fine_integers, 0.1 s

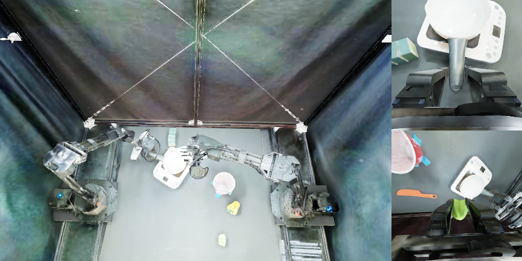R 172 16 180, 3 11 -99, -11 99 11, 29. L 226 210 61, -18 -60 -78, -96 30 0, 23. Camera -203 10 1237, 44 -1 -90, 2 -100 2
17234,1587,17968,-1711,31007,1733,2901,22625,20989,6084,15072,-20469,5378,2339

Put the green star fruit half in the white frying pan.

17243,1577,17968,-1712,31003,1725,0,22636,20975,6061,15075,-20462,5384,0
